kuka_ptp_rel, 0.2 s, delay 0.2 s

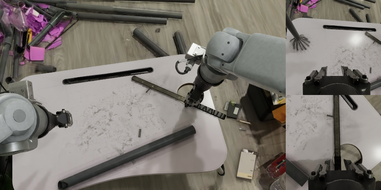R joints 40 72 -113 59 91 -35 -30, 628 -152 13, 12 17 -98, 81 -58 0, 35. L joints 130 37 -84 -101 -146 26 -37, 556 203 136, 38 -18 -91, -2 -98 18, 36. Camera 138 68 981, 48 -8 -87, -16 -99 0

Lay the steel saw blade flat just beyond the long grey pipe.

R: PTP_REL {A1 0.56, A2 1.29, A3 -2.59, A4 -0.15, A5 1.97, A6 1.34, A7 -0.05}
R: GRIP(3.0)
L: GRIP(37.1)
